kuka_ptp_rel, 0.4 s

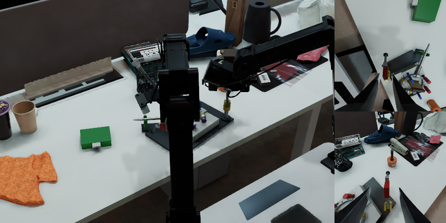R joints 44 103 75 -42 56 68, 379 -143 142, 70 -47 -54, -57 -82 -2, 59. L joints -33 110 103 -84 -11 -106, 320 133 134, 5 16 -99, 96 -28 1, 27. Camera -506 682 918, 67 -44 -60, -56 -83 0

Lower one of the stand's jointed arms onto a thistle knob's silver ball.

R: PTP_REL {A1 0.02, A2 -0.13, A3 -0.36, A4 0.35, A5 0.12, A6 0.22}
R: GRIP(59.1)
L: PTP_REL {A1 -0.05, A2 0.08, A3 0.08, A4 -0.05, A5 -0.02, A6 -0.05}
L: GRIP(28.0)
